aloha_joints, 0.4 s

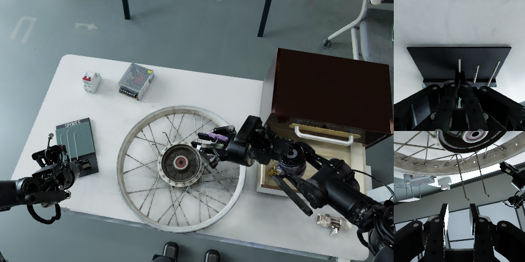R joints 68 -20 -2 68 -96 5 23, 415 37 212, 21 84 -50, -91 35 20, 30. L joints -55 48 33 -83 40 23 19, 327 445 20, 46 23 -86, -45 89 -1, 3. Camera 155 -5 950, 36 7 -93, 18 -98 0
[-0.961, 0.830, 0.583, -1.446, 0.701, 0.404, 0.328, 0.03, 1.179, -0.341, -0.038, 1.186, -1.678, 0.082, 0.405, 0.34]

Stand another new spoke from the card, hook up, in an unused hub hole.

[-0.961, 0.833, 0.587, -1.464, 0.707, 0.420, 0.339, 0.01, 1.175, -0.399, -0.026, 1.250, -1.632, 0.108, 0.380, 0.35]
